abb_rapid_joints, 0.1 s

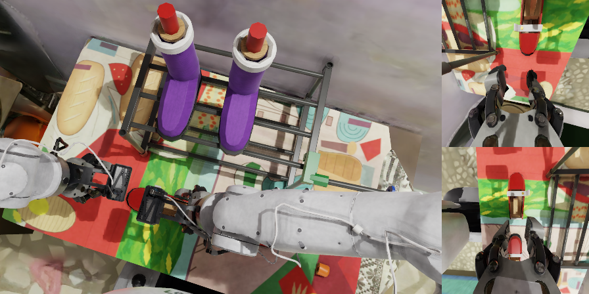R joints -161 83 137 -112 1 9 19, 241 92 153, -2 52 -86, 100 5 1, 33. L joints 14 1 16 -131 57 -27 -31, 246 273 155, 17 -30 -94, -98 -8 -16, 39. Camera 221 -5 960, 21 7 -98, 30 -95 0
T_ROB_R: MoveAbsJ [-161.0,82.9,137.0,-112.5,1.0,8.9,18.8], vmax, fine, tool0;
T_ROB_R: g_MoveTo 32.9;
T_ROB_L: MoveAbsJ [13.9,0.7,16.3,-131.5,57.1,-27.2,-31.5], vmax, fine, tool0;
T_ROB_L: g_MoveTo 39.3;

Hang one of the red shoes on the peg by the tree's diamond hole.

T_ROB_R: MoveAbsJ [-160.5,85.8,136.7,-110.9,3.8,8.8,17.8], vmax, fine, tool0;
T_ROB_R: g_MoveTo 32.4;
T_ROB_L: g_MoveTo 40.0;
